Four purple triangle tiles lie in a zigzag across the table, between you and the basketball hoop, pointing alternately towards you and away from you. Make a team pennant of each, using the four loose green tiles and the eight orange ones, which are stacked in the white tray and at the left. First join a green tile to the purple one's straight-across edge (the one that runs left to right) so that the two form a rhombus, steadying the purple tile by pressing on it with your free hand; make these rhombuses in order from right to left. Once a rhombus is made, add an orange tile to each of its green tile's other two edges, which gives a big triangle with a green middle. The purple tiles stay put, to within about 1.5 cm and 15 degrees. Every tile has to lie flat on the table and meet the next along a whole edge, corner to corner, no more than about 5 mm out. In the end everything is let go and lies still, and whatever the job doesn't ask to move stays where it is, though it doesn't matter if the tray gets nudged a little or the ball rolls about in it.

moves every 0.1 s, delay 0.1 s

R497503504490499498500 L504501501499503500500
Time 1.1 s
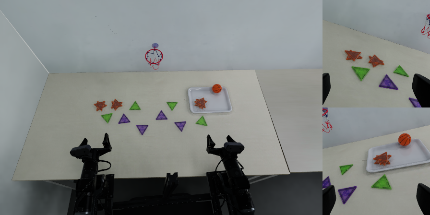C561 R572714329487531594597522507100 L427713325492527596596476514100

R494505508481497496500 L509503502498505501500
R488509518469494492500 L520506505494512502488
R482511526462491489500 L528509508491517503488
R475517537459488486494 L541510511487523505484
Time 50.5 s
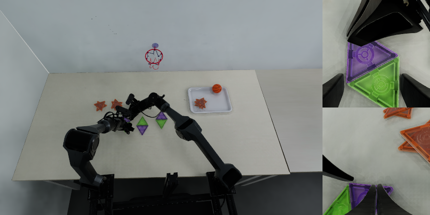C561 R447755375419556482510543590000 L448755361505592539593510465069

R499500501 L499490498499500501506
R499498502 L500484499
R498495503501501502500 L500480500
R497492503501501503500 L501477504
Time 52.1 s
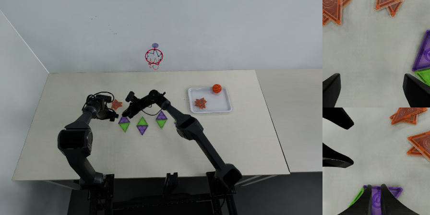C561 R449748373420556480513549586009 L424744367493599513599508489076

R548473517495512488510 L527507558489509496500
R555474518494514487508 L535509557493511496500
R563474519494516486511 L530505540497509496500
R567475519495517485508 L522501527499506497500
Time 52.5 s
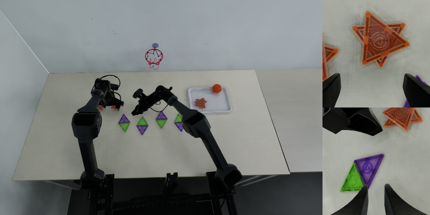C561 R465747376430569482532553578020 L431749386498600501598502480076

R573476519496519484511 L510496513500503498500
R576477520496520483508 L503492507
R579478520497522483511 L501491504
R581478520498523482508 L501491503
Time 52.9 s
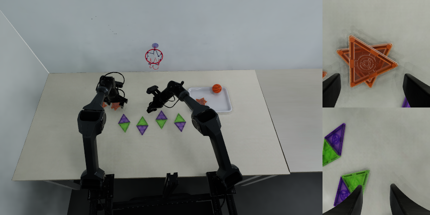C561 R490746380445582487557549566034 L435751391499600498597500476076

R582479520499524482511 L501491503
R582480520500524483508 L501491503
R580481519501524483511 L500492503
R579481518502524484508 L500493503
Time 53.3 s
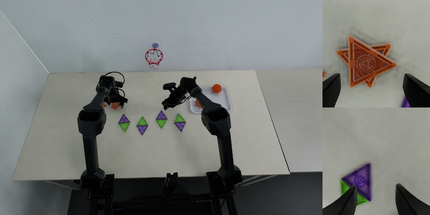C561 R517745385464593493581535546048 L435751391500600499597500476076

R575481518503524485511 L499494502
R572481517503523485508 L499495501
R565481517504521487511 L499497500
R560482516505520488508
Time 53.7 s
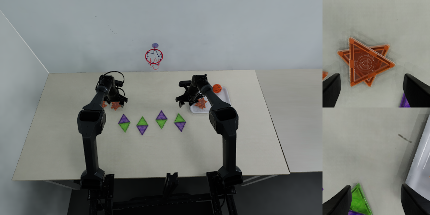C561 R542746389483598497595518525062 L435749391500600500597500476076

R551484516506517489511
R544486515506515491508
R533489514505512494507
R525493513504509496500
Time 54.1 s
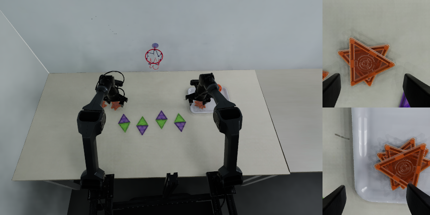C561 R558746392497600499600503508075 L435749391500600500597500476076

R514494512504506498500
R506494512504504500500
R501489512505502501500
R500486512506502501500
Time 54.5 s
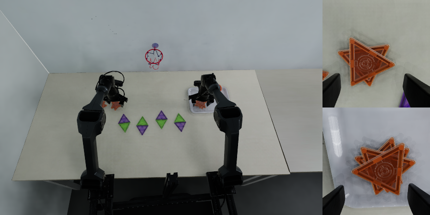C561 R563749392501600496600499503077 L436749391500600500597500476076

R500484512506501502500
R499484512506501502500
R499484511506501502500
R499484511506501502500
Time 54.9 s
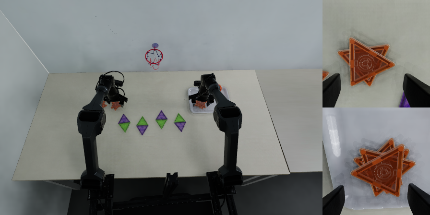C561 R563750393502600496600499503077 L435749391500600500597500476076

R499485509506501502500
R499487508505501502500
R499491506504501501500
R498496503
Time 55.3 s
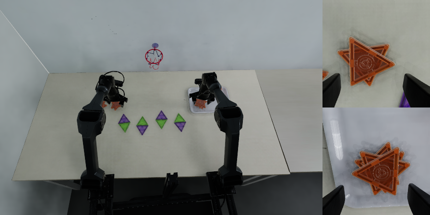C561 R564746394501600499600499502077 L435749391500600500597500476076

R499500502
hold
hold
hold
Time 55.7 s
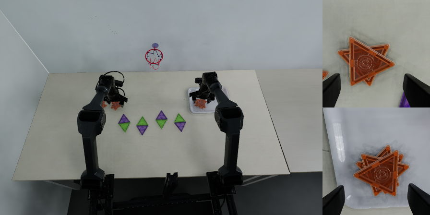C561 R564745395500600501600500502077 L435749391500600500597500476076

hold
R499501499
R499501498
hold
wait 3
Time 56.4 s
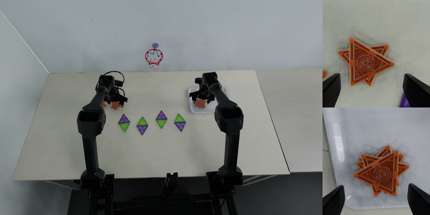C561 R564746395500600501600500501077 L435749391500600500597500476076

hold
R500502502 L501503502
R500505504 L501506504
R500510507 L502511507
R499516510 L502517509
R499517510 L502518509
R499515508499499500500 L502516508
R500509506 L502510508
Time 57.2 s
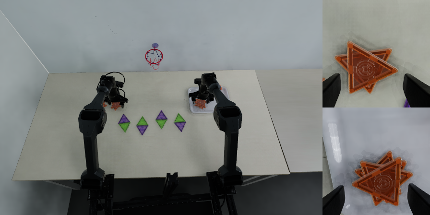C561 R563750397500600501600500501077 L435753392500600498597500476076

R500505504 L502506507
R500503502 L502503506
R500502501 L502503506
R500502501 L502503505
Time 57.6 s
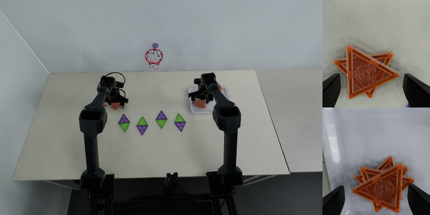C561 R563751398500600501600500501077 L435754392500600498597500476076

R500503500 L502503505
R500502500 L501502504
L501502503
hold
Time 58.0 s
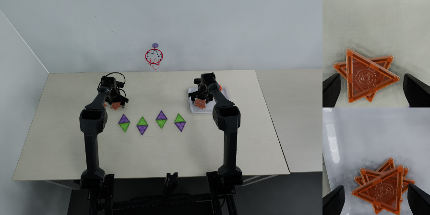C561 R563751398500600501600500501077 L436755394500600499597500475076

hold
hold
hold
R500500499500500500471 L500500500501500500472
R500500499500500500471 L500500500501500500472
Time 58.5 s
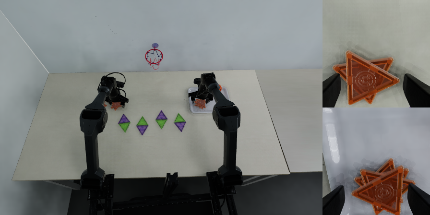C561 R563751398500600501600500502071 L436755394500600500597500475070

R500501499500500500483 L500500499500500500484
R500501499500500500490 L499500497499500500490
R500500499500500500490 L500500497499500500490
R500500499500500500490 L499500498499500500490
L500500498
L500500498
L500500498
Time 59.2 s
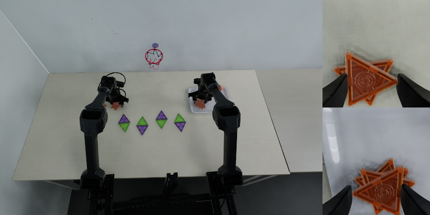C561 R563751398500600501600500502059 L436755394500600501597500475059

hold
hold
R500497500500500500504 L500496499500500500504
R500493500 L500493499
R499485498502498500500 L501488498501501500500
